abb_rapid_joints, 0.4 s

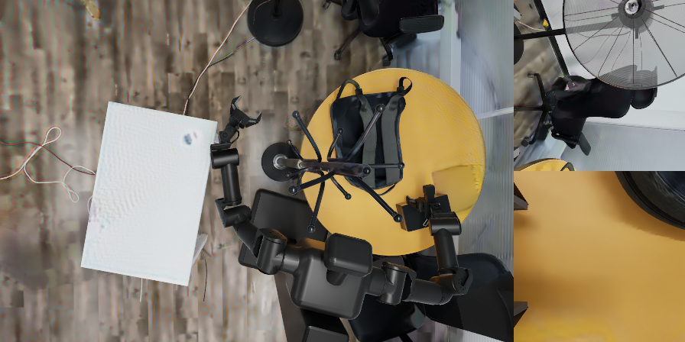R joints 5 -71 23 -91 -44 40 17, 356 -502 41, 32 8 -94, 45 -89 8, 85. L joints -8 27 22 -88 13 24 -46, 565 445 275, 90 -36 -25, -37 -93 0, 107. Camera 316 385 1746, -3 -3 -100, 26 -97 2
T_ROB_R: MoveAbsJ [5.3,-70.8,22.7,-91.2,-44.2,40.1,17.3], vmax, fine, tool0;
T_ROB_R: g_MoveTo 84.8;
T_ROB_L: MoveAbsJ [-7.7,27.4,21.6,-88.3,12.6,23.9,-45.8], vmax, fine, tool0;
T_ROB_L: g_MoveTo 106.6;

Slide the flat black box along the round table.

T_ROB_R: MoveAbsJ [6.2,-71.4,22.5,-91.4,-44.5,39.8,17.5], vmax, fine, tool0;
T_ROB_R: g_MoveTo 84.7;
